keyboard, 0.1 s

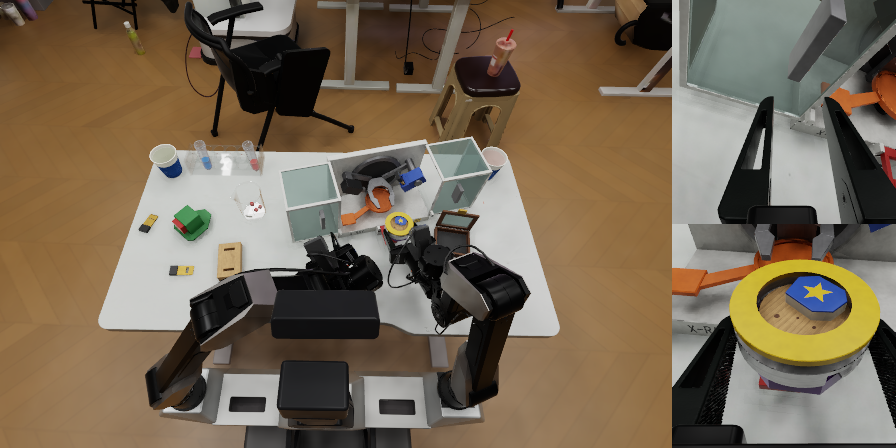R 170 801 457, -32 20 93, 95 -1 32, 72. L -18 770 410, -19 29 94, 88 -37 29, 28. Camera 896, 1 86 51, 100 -1 0

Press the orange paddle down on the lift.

R> x17 L> d6 f3 w1 i1 q3 l8 x7
